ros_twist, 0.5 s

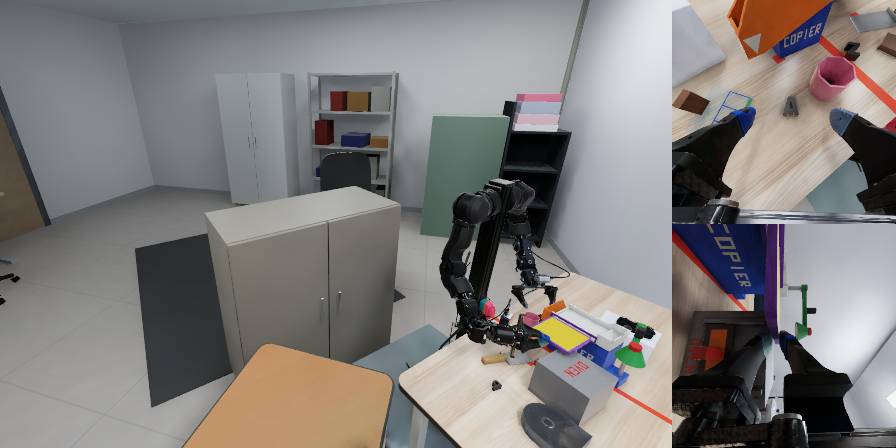R 320 -142 134, 74 68 1, 0 -1 100, 8. L 182 153 41, 64 -49 -58, -60 -80 0, 94. Camera 590 -1112 843, -76 52 -39, 56 83 0

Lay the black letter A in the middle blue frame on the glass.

right_twist: {linear: {x: 0.001, y: 0.010, z: -0.005}, angular: {x: -0.02, y: 0.02, z: 0.00}}
right_gripper: {position: 0.000}
left_twist: {linear: {x: 0.000, y: -0.001, z: 0.000}, angular: {x: 0.00, y: 0.00, z: 0.00}}
left_gripper: {position: 0.094}
